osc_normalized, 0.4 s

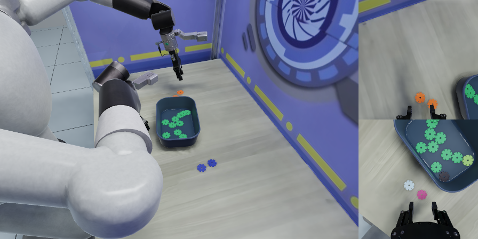R 310 41 107, 19 18 -96, 67 -74 -1, 39. L 537 324 106, 24 -8 -97, -32 -95 0, 40. Camera 319 -512 681, 17 68 -71, 97 -26 -2

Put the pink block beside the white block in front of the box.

done
